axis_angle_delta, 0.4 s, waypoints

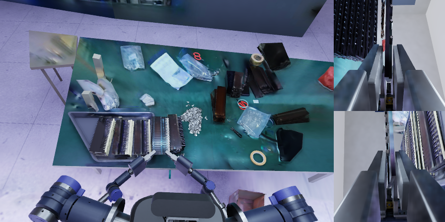R 388 37 162, 60 80 -1, -1 -1 -100, 8. L 384 121 164, 71 -70 -1, 0 -1 100, 9. Camera -99 46 1339, 56 1 -83, 4 -100 2

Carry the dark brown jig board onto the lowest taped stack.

right position: 1.1 10.5 -2.8; rotation: -0.09 0.95 0.30 5.8; gripper: 0.2
left position: 0.7 10.5 -2.7; rotation: -0.04 0.95 0.30 5.9; gripper: 0.2
